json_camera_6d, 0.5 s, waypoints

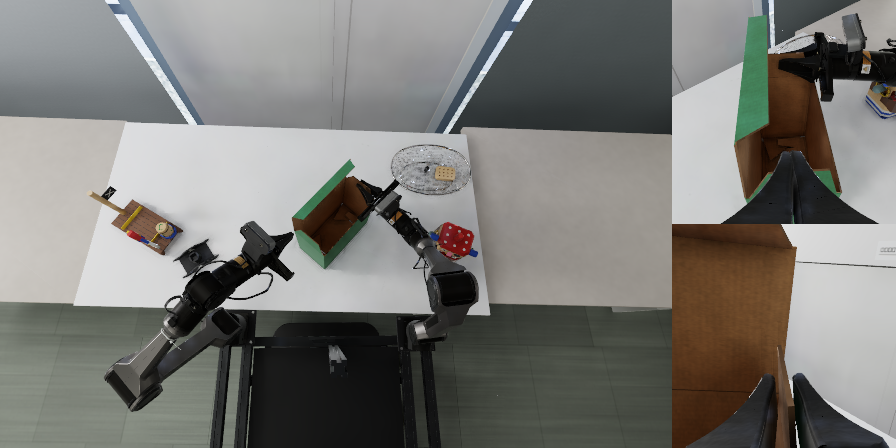R 79 -119 945, -71 -69 14, 70 -70 12, 11. L -117 34 757, 61 -44 66, 71 68 -20, 0. Camera 1108, 3 -32 -95
{"right": {"position": [0.079, -0.119, 0.945], "rotation": [-0.019, -0.181, -0.983, 0.703, -0.702, 0.116], "gripper": 0.011}, "left": {"position": [-0.117, 0.034, 0.757], "rotation": [0.357, -0.593, -0.722, 0.709, 0.675, -0.203], "gripper": 0.000}}

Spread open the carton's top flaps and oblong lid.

{"right": {"position": [0.080, -0.125, 0.944], "rotation": [-0.013, -0.170, -0.985, 0.715, -0.691, 0.109], "gripper": 0.010}, "left": {"position": [-0.117, 0.034, 0.754], "rotation": [0.356, -0.582, -0.731, 0.704, 0.681, -0.199], "gripper": 0.000}}
